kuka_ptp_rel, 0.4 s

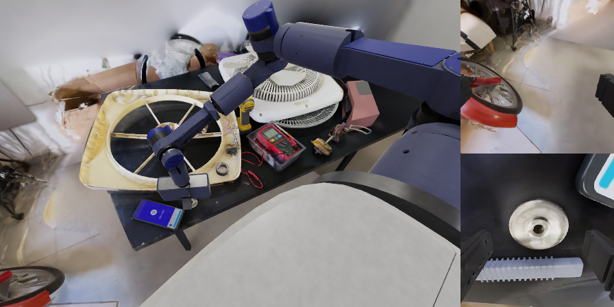R joints -14 80 -19 -85 72 70 -60, 365 -179 31, 8 -6 -99, 61 79 0, 58. L joints 73 90 -79 -83 9 44 -16, 591 417 53, 83 -2 -56, 0 -100 3, 82. Base. Head -43 53. Camera 23 -54 739, 44 -41 -80, -68 -73 0

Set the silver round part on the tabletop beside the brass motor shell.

R: PTP_REL {A1 -1.29, A2 0.33, A3 -0.48, A4 1.40, A5 -0.84, A6 -0.94, A7 -0.15}
R: GRIP(57.0)
